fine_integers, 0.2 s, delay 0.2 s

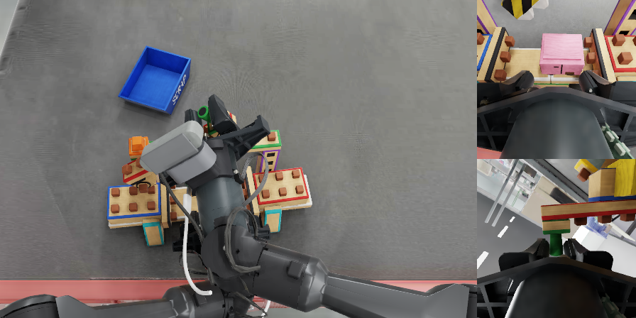R 343 12 313, 98 13 -15, -20 82 -53, 18. L 283 -3 67, 77 7 -64, 10 -100 1, 61. Camera -6 -4 840, 46 -5 -88, -4 -100 3
34309,1199,31318,-6008,16263,-3216,1790,28251,-347,6652,-28058,-1376,-13239,6145

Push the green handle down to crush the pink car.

34295,1249,31356,-5979,16261,-3148,1416,28462,416,8809,-27579,-1273,-14037,6152
